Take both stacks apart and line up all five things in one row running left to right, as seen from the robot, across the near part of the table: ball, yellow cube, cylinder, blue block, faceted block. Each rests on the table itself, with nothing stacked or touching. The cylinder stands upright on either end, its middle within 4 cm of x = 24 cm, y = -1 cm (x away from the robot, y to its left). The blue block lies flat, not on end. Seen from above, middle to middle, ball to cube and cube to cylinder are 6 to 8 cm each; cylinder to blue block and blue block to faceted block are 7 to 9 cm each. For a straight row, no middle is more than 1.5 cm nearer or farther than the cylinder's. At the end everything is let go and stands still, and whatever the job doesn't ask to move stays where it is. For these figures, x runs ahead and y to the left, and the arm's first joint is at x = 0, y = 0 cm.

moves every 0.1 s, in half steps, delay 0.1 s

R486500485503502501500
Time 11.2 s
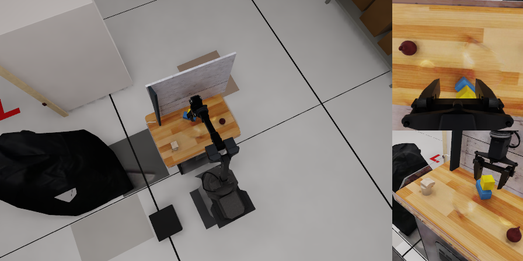C573 R511769348510599489412503453056

R474498475506504504500
R460496459507504505500
R452494452507502505500
R448496447506502504500
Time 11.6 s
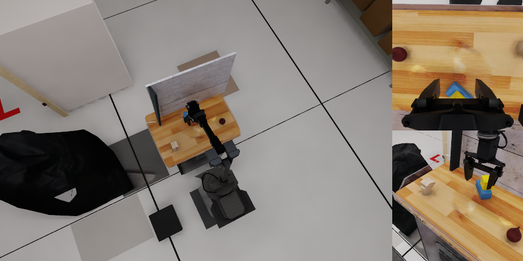C573 R507770342509599491411504456056

R446496448506502504500
R445496446507500505500
R445498446507500505500
R461498465504498505500
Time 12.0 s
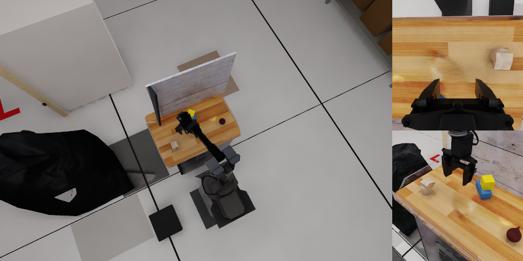C573 R497771331507600494409503459056

R461500465504498505500
R461502461504504505500
R460502459504500505500
R469500473504498505500
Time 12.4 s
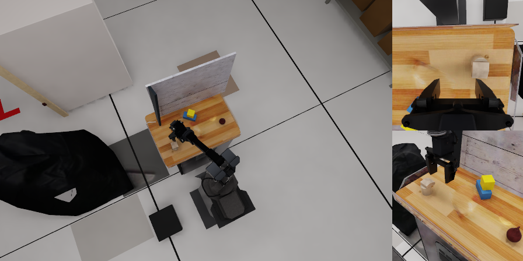C573 R490771323505600495408502460056

R475504481504500505500
R479506484504504505500
R481508484
R484506490504500503500
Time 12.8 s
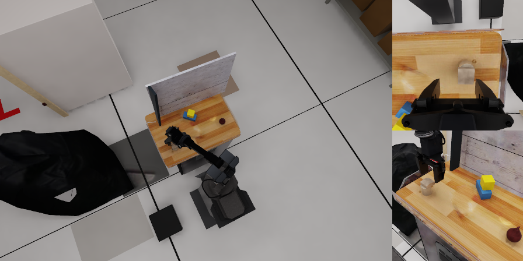C573 R486773318502600497408501462056

R488504493
R492508497504500503500
R496512500
R499514503
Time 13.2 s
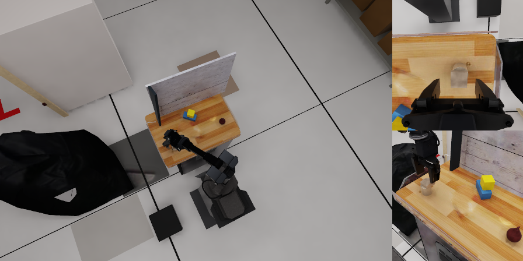C573 R484774316500600499408500462056

R498510505
R498506505
R498504505
R500502504
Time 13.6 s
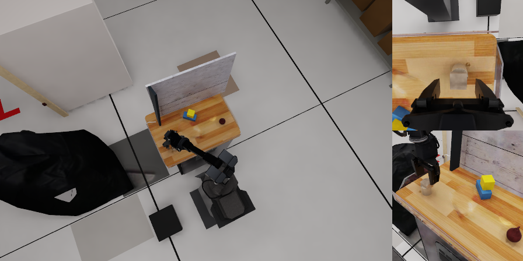C573 R484775316500600499408499461056

R500502504
R498500505
R498500505
R500500504
R497498504
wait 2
R501506502500502500500
R500512500
R500514500
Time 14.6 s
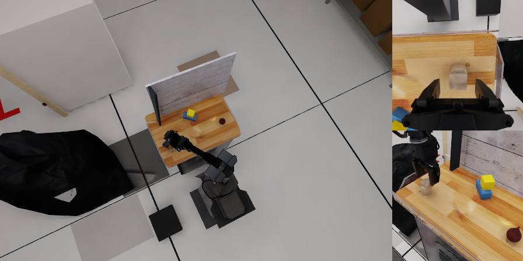C573 R483776316499600499407499462056

R502516499
R504516498
R502516499
R502510499
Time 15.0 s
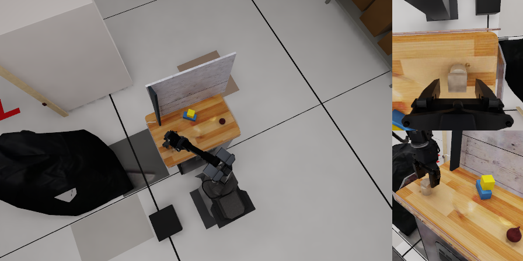C573 R483779317499600499407499462056

R501508497
R501504497500502500460
R504502498500502500460
R501502497499500498460
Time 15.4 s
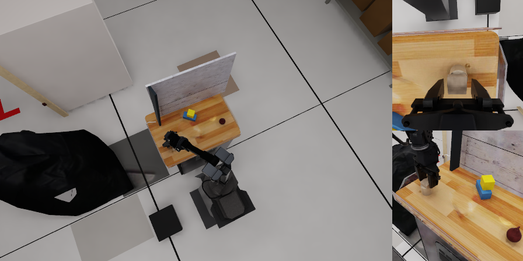C573 R483780317499600499407499463036

R502500499499500498472
R502500499500500500473
R500500500500500500473
R500488500
R502478499
R500466500
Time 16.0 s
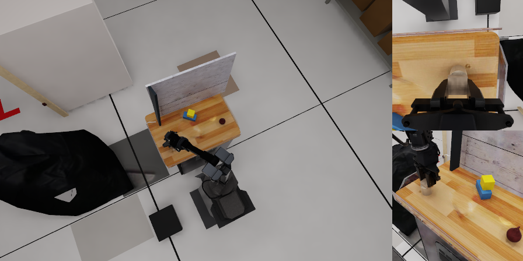C573 R483780316500600499407499463028

R498456501
R495466504
R497484504
R498494501
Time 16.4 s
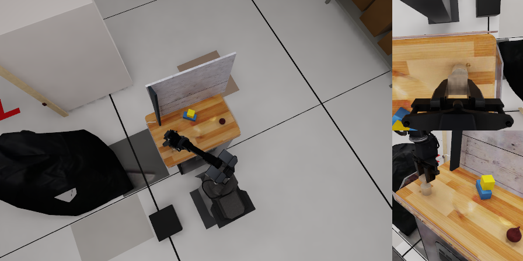C573 R484775316501600498407500464028

R498494501
R496494502
R498494501
R498494501
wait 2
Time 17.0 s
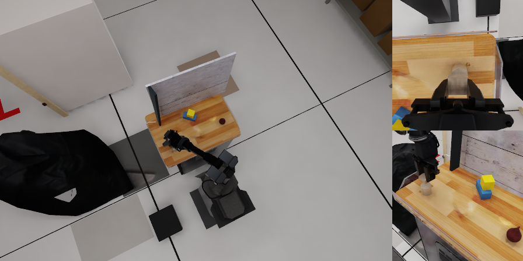C573 R484774316500600499407500464028

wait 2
R520500508
R540500514500498500490
R559500521
R573504523500500500490
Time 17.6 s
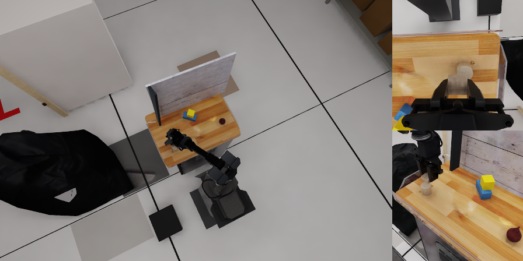C573 R488773318500600499408500462028

R577504525
R577504527500502500490
R577506527
R577506527
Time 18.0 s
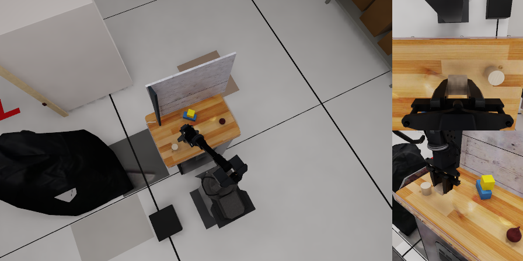C573 R502774322501600499409501459028

R555504518
R555506518501504502490
R562508519
R577510521500504500490
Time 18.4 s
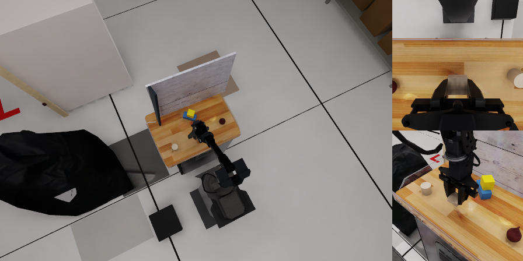C573 R513774326501600499409500458029

R556508515
R554510516500504500490
R562514519
R575516522
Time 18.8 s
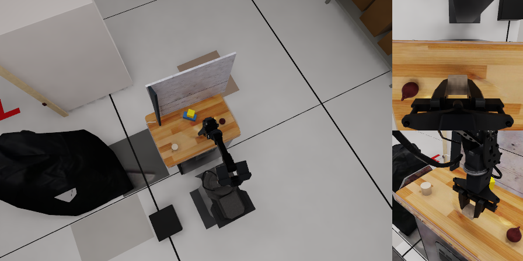C573 R524775330501600500410501456029

R556514515499504503490
R553518514
R558522519
R561524520500504500490
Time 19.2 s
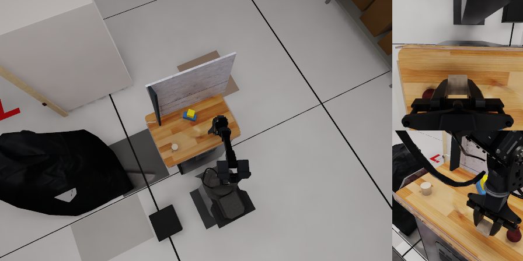C573 R535777333501600499410500456029

R546518513
R534522510500502500490
R525526510
R521526507
